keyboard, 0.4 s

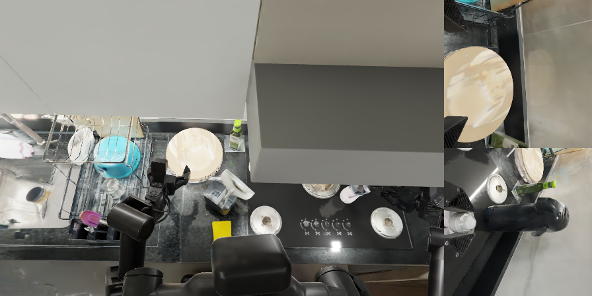R 550 1013 359, -57 51 65, 76 1 65, 29. L -175 1069 438, 11 59 80, 99 0 -14, 103. Camera 1279, 1 90 43, 100 -1 0

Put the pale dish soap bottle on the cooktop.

R> d41 f7 w13 e4 x29
